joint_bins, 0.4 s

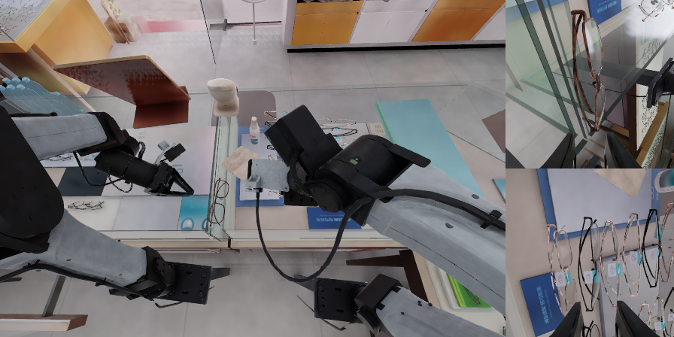R joints 43 75 57 -49 10 -52, 237 -50 349, 40 14 -91, 91 2 40, 22. L joints 25 102 56 -77 40 48, 206 205 287, -11 -76 -64, -13 -63 77, 20. Camera 52 0 767, 43 8 -90, 9 -99 -4

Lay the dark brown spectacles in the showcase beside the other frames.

128 128 128 128 129 128 57 125 124 123 134 130 124 56
